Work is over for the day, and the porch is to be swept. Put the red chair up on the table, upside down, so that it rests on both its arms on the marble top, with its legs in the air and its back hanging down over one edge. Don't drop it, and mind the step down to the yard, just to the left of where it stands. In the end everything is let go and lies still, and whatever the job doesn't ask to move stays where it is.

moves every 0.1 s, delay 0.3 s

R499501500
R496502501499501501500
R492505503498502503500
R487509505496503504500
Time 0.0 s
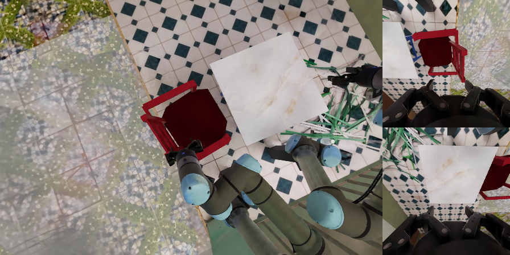C584 R657700327481587545408501460087 L486701250482589543409501458087

R483512507495503505500
R478515507494504506500
R473518507493505508500
R468521506491506508500
R463524505490506508500
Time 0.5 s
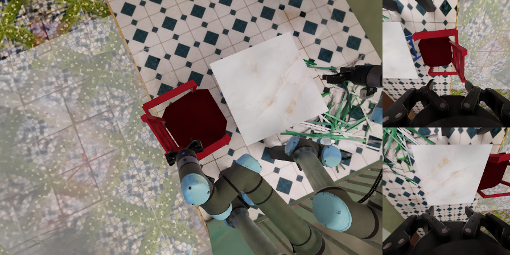C584 R652704329478588541407494464087 L486701250482589543409501458087

R459526504488507507500
R455529502488508507500
R452532499486508507500
R448534495486509506500
R445537490485509505500
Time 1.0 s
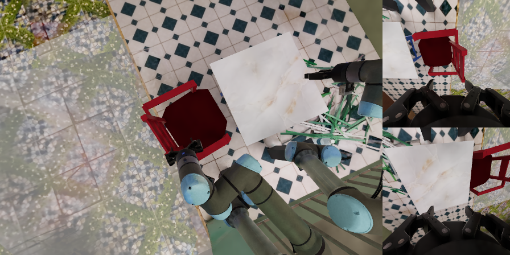C584 R636714332471591530406477475087 L486701250482589543409501458087

R442539485485510503500
R441541480484510502500
R441542475484511501500
R442544470484511499500
R443545465484511498500
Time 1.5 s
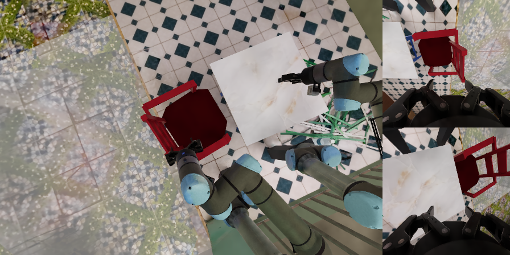C584 R611730328466593513406466496087 L486701250482589543409501458087

R444545460485510496500
R447545456486510495500
R451545452487510494500
R456545449487510493500
R461543447489510493500
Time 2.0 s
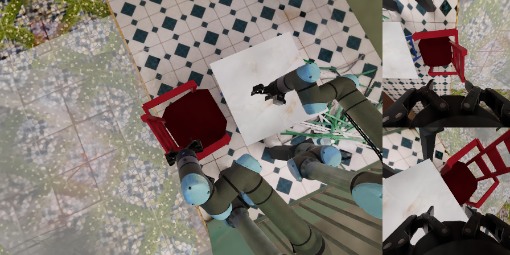C584 R584750312469595495407471521087 L486701250482589543409501458087

R466541447490509492500
R471539448492509492500
R475537450492508491500
R479534452494508492500
R484530456495507492500
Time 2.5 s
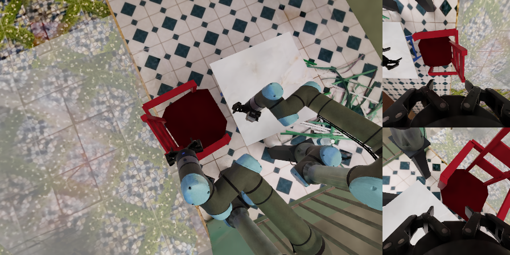C584 R565770289478596482409487539087 L486701250482589543409501458087

R487526460496506493500
R491523466497504494500
R493518473498503495500
R496513480498503497500
R498508488499502498500
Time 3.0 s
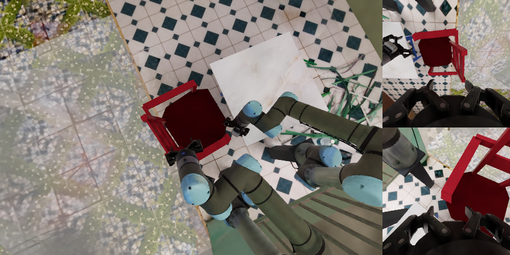C584 R557784268488596475413502550087 L486701250482589543409501458087

R499503495
R500502498
hold
hold
hold
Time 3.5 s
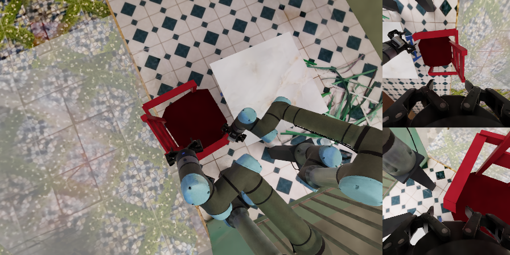C584 R556789261491596474415506553087 L486701250482589543409501458087

hold
L498501502499501500500
L493504508498504501500
L485508517495508503500
L477512526493512505500
L470518535490516506500
L465525543489520507500
L461533550487523507500
L460541555486526507500
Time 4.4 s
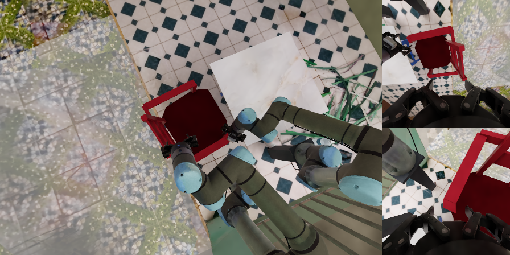C584 R556789261491596474415506553087 L480705256483591538405495469087

L459549559484528507500
L460557562484530507500
L462565563483531506500
L466572562483532505500
L470577560483532504500
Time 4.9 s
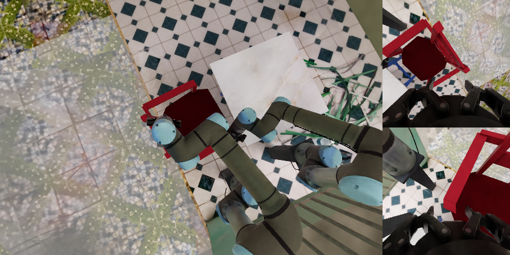C584 R556789261491596474415506553087 L462723280485596524402482511087

L475580556484531504500
L479581552485530503500
L484580545486528502500
L488574538487526501500
L492566531489522500500
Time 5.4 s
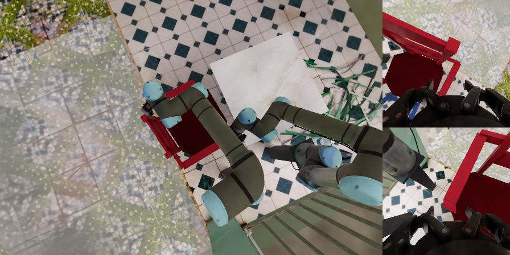C584 R556789261491596474415506553087 L447757308485599505422485561087

L495555525491518500500
L497543518493513500500
L499526510496508500500
L499511504498504500500
L500503501
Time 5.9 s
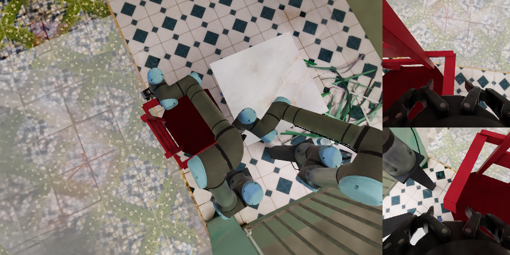C584 R556789261491596474415506553087 L443788323483598493449498586087

hold
hold
hold
hold
hold
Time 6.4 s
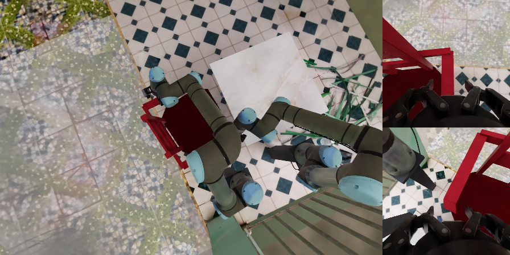C584 R556789261491596474415506553087 L443792325483598491454500589087

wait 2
R499505499499500500489 L499506500500500500489
R499511498498500501489 L499511499500500501489
R499516498498501501490 L499516498499500501489
R499516499498501501500 L499515497
R499510499 L499510499499500501500
R500509499 L499509499
R500509499499500501500 L498509499
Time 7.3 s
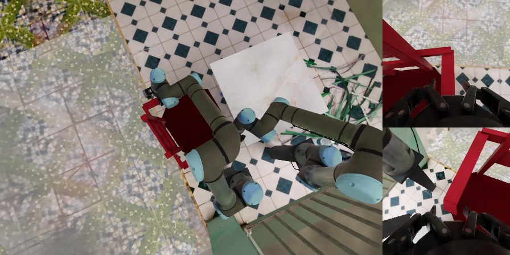C584 R555793260490595472415507553076 L443796325482598491454500589076

R499512498 L498512498500499501500
R499510499498500502500 L498510498
R499509499 L498509498499500502500
R500508499 L498508499
R499507499 L498507499
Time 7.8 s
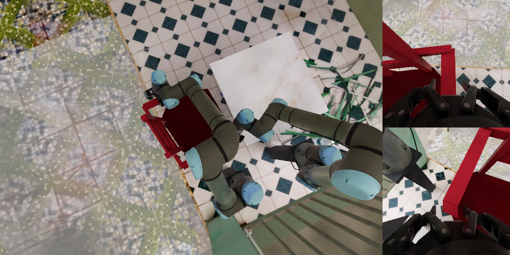C584 R555798260489595470415507553077 L442801324481598490454500589076

R500506499 L499506499
R499505499 L499505499
R500505499499500500500 L498505499
R499505499 L498505498
R499505499 L498505498
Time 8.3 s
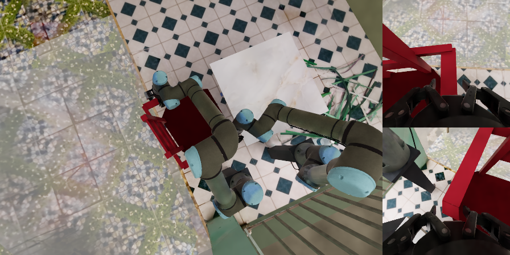C584 R555801259488594469415506553077 L441804324479597489455500589076

R499504500 L498504499
R500504499 L498504499
R500503499 L498503499
R500503499 L498502499
R499502500 L498502499
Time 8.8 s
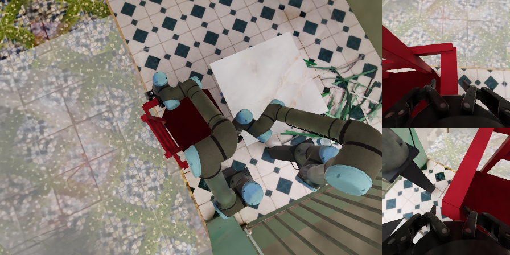C584 R555803259488594469415507553077 L441807324479597489455500589076

R500503499 L498502499
R499503499 L499503499
R500503499499501501500 L498502499
R499502500 L498502499
R500502500 L498503499
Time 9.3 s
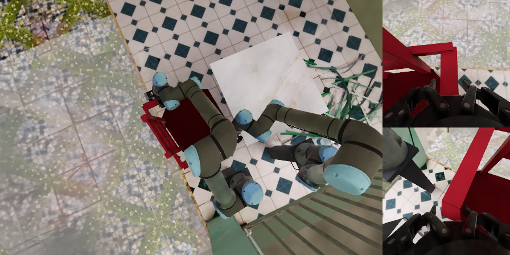C584 R555805259488594469415507553077 L441808324479597489455500589076

R499502500 L499502499
R499502500 L499502499
R500503500 L499502499
R500502500 L498502499
R500501500500500500460 L498501499500499501460
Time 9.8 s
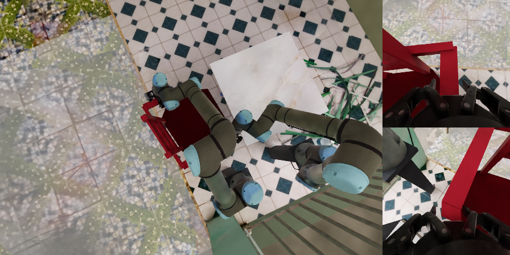C584 R554806258487594468416507553077 L441809323479597489455500589076

R500500500500500500460 L499500499500499501460
R500500500500500500460 L499500499500499501460
R500500500500500500460 L500499500500500500460
R501500499500500500460 L499499500500500500460
R500500499500500500460 L499499500500500500460
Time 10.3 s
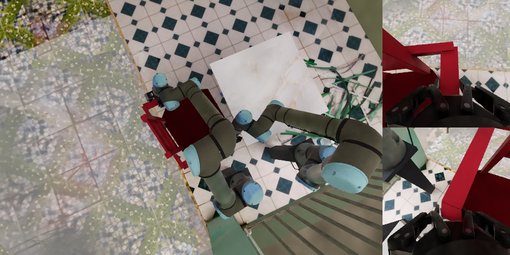C584 R554807258487594468416506553052 L440810323478597489454500589054

R500500499500500500460 L499499500500500500460
R500500500
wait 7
R500494500 L499493500
R500488500 L499487500
R501477504500497500490 L495476495500498500490
R500471508500495500490 L490468490501495501490
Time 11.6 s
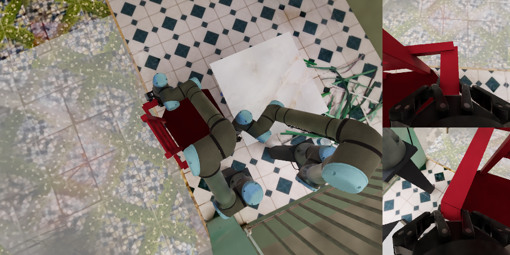C584 R554807258487594468416506554046 L440810323479597489454500589049

R501468515500491500490 L481465479501491501490
R501469519501489500490 L477466472501488501490
R500469526501485501490 L473466463500485500490
R499468529501484500490 L473466460501484500490
R497468532500483500490 L474465457501483501490
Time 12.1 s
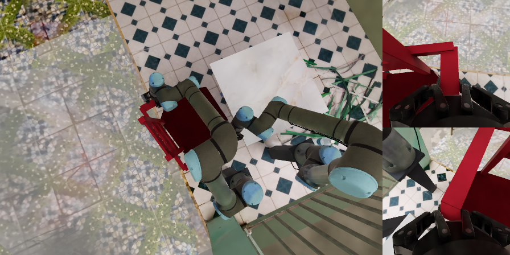C584 R555796261490594467412507547046 L437800318480597487448501585049

R496468533501483500490 L476466456501483501490
R497480522500489501490 L485477472500489501490
R498491510500495501490 L493489488500495500490
L499497500
L499498501
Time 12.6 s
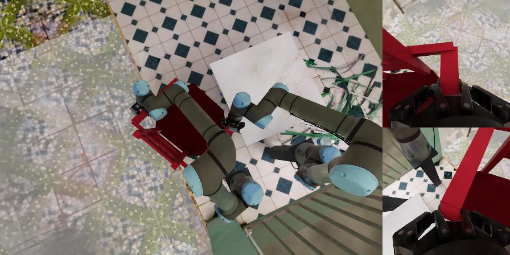C584 R554782274499594466403507523045 L426786299483597482428500570049

hold
hold
R499500505501498500490 L497499495500497500490
R498500510501496500490 L495500489500495500490
R498501513500494500490 L494500484500494500490
R498501513500494500490 L495501484501494501490
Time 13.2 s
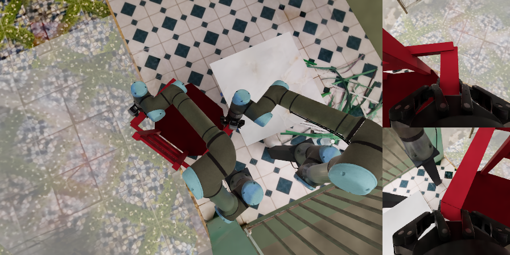C584 R554781275499594466402507521045 L425784297484597482427501568049

R497500513500494500490 L494499484501494501490
R497500514501494500490 L494498484501494501490
R497499511500495500490 L496498488500495500490
R498500512500495500490 L497499487500495500490
R497500513500495500490 L497499486500494500490
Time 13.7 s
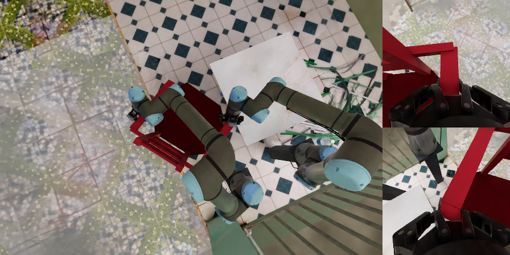C584 R553782280503594466401507512045 L422785291485597481421500561049

R496502515500494501490 L497500484500493500490
R496501515501494501490 L497499484500493500490
R496501515500493501490 L498500483500493500490
R496500516501493500490 L497500483500493500490
R496500512500495500490 L498500487500495500490
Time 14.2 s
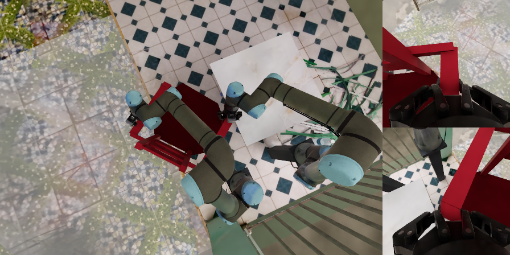C584 R552783286505594467400507503045 L421786285487597479416500554049

R496501512501495500490 L499500488500495500490
R496502513500494500490 L500500486501494500490
R495502517500493500490 L501500484501493500490
R495501517500493500490 L501500484501493500490
R495501516500493501490 L502500484500493500490
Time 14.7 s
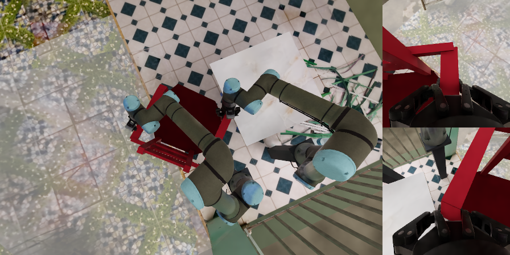C584 R551783291509594468400507494045 L420787278489597478411500546049

R494501517501493501490 L501500484500493500490
R495501513500495501490 L501500487500494500490
R495501513501495500490 L502500487500494500490
R495501513500494500490 L504500486500494500490
R494501516500493500490 L505501484500493500490
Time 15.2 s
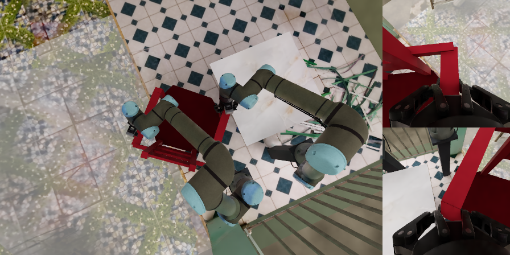C584 R549784299512594469402507483045 L420787271492597477407500536049

R494502516500493501490 L505501484500493500490
R493502516501493501490 L505501485500493500490
R493502516501493501490 L505501484500493500490
R494501513500495500490 L504501488501495500490
R495501511500495500490 L505501488501495500490
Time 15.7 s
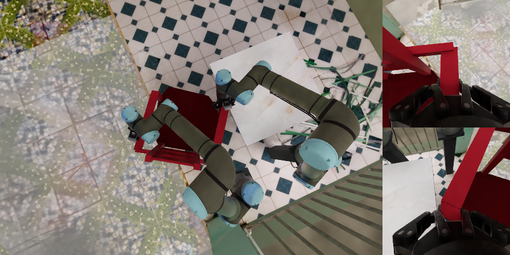C584 R547785305515594470404507473045 L422788264494597476403500526049

R494501513500495500490 L506501488501494500490
R493502514500493501490 L508501486500493500490
R493502514500493501490 L508501486500493500490
R493502514500493501490 L509501486500493500490
R493502514501494500490 L509502486500493500490
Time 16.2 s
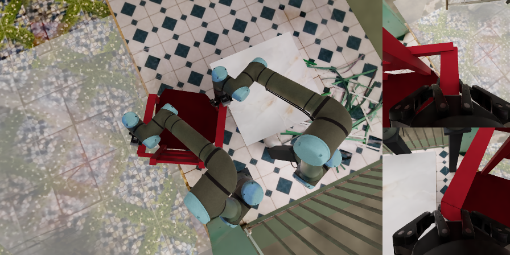C584 R545786311518594472407507464045 L424789258496597476401500517049

R494501511501495500490 L507501489500495500490
R494501510500495500490 L507501490500495500490
R493502509500495501490 L508501489501494500490
R493503511500494501490 L510502487501493500490
R493502511501494501490 L511502488501494500490
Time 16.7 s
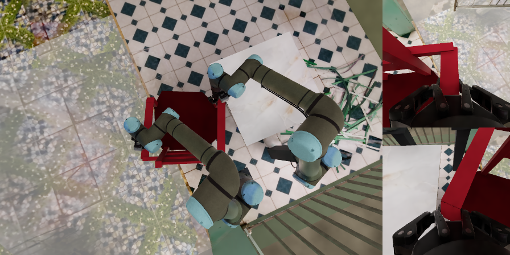C584 R542788316521594474411507455045 L427791252498597475400500507049

R493502511500494501490 L510502488500494500490
R493502511500494500490 L510502487500494500490
R493502509500495500490 L508501489500495500490
R493502508500495500490 L509501490500495500490
R494502508500495501490 L510502490500495500490
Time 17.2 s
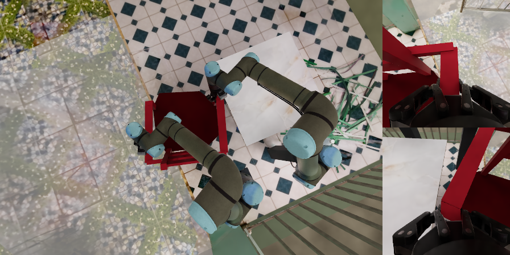C584 R540789321522595476416507447045 L431792246500597476400500497049

R493503508500494501490 L512502488500494500490
R492502508501494501490 L512502489501494500490
R492503508501494500490 L511502489500494500490
R492503508500494500490 L511503489500494500490
R494502506500495500490 L510502491500495500490
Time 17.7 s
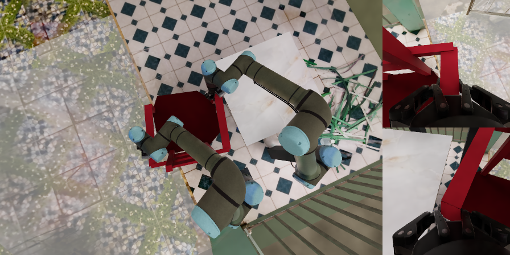C584 R537791325524595478420506440045 L436793241503597475401500489049

R494502505500496501490 L510501491501495500490
R493502506500495501490 L511502491501495500490
R492503507500495501490 L512502490501494500490
R492503506500494500490 L512503490500495500490
R492503506500495500490 L512503490500495500490
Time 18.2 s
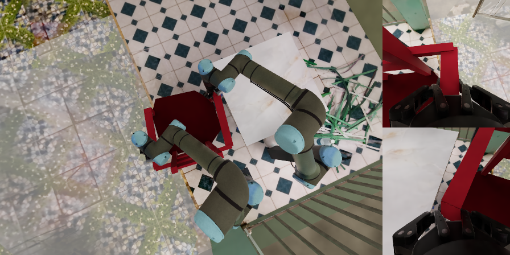C584 R535792328526595481425507434045 L440795236505597476402500481049

R492503506500494500490 L513503490500495500490
R493502505500496501490 L511502492500495500490
R493502504501496501490 L511502492500495500490
R493503504500495501490 L511502492500495500490
R492503504500494500490 L513503490501495500490
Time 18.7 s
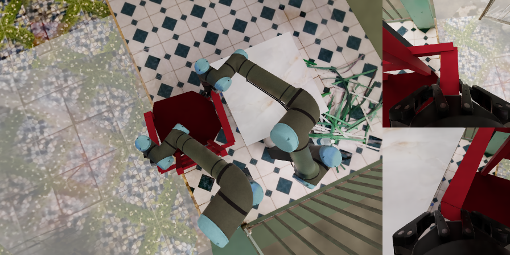C584 R532794331527595483431507427045 L446797232506597476404500473049

R492503504500494500490 L513503491501495500490
R492503504500495500490 L513503491501495500490
R492503504500495500490 L513502492500494500490
R493503503500496500490 L511502493500495500490
R493504503501496501490 L511504493500495500490
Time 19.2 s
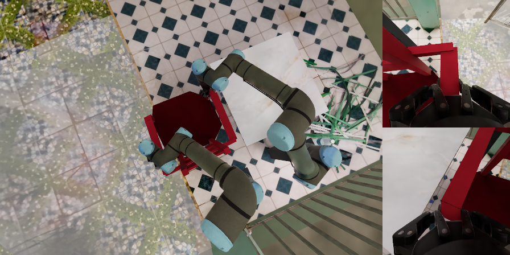C584 R529795334528595485437507422045 L451798227508597477406500465049

R494506502500496501490 L510505494501496500490
R493507502500496501490 L511506494501496500490
R494506502500496500490 L509505495500497500490
R494505502500497500490 L509505495500497500490
R495504501500497500490 L507504496500497500490
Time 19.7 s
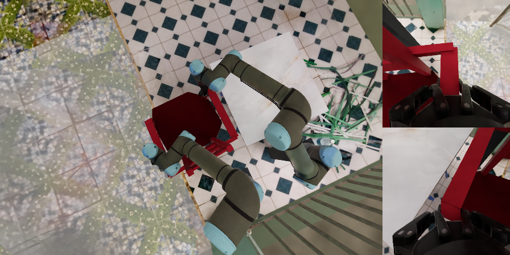C584 R527798335529595487443506418045 L456800224510597478409500459049

R497503500 L505502498
R496502500 L504503498
R497504500500499500490 L504504498501499500490
R496505500500498500490 L505505498500498500490
R497505501 L504505498
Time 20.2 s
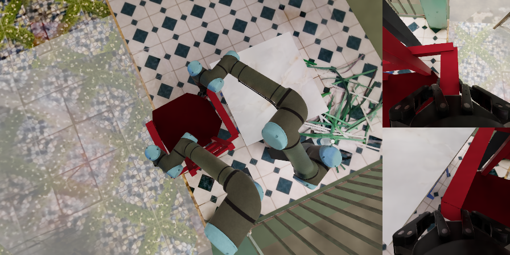C584 R525800336530595488446506416045 L459803222511597478411500455049

R496504501 L503504499
R497504500500499501490 L503505499
R497503500 L504504499500499500490
R498503500 L504504499
R498501500 L503503499
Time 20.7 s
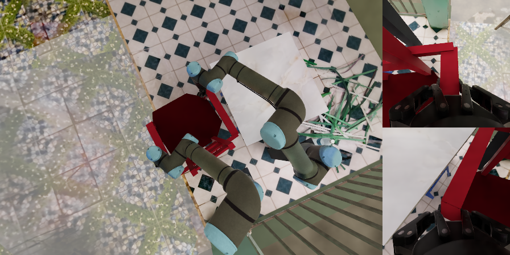C584 R524802336530595489448506415045 L460805221511597478412499453049

R498501500500499500490 L502502500
R498502500 L502503500
R498502500 L502503500500499500490
R499502499 L502504500
R499502499 L502503500
